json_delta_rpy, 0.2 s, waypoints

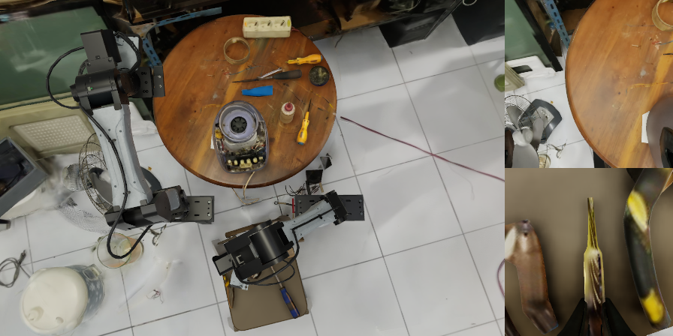R -168 38 -201, -21 3 -98, 17 98 -1, 11. L 284 272 306, 48 0 -88, 0 -100 0, 98. Camera -89 2 1104, 19 0 -98, -1 -100 0

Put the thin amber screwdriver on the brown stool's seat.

{"right": {"position": {"x": 1.0, "y": -1.4, "z": -0.9}, "rotation": {"roll": -0.6, "pitch": -0.1, "yaw": 0.0}, "grip": 0.26}, "left": {"position": {"x": 0.2, "y": 0.0, "z": 0.1}}}
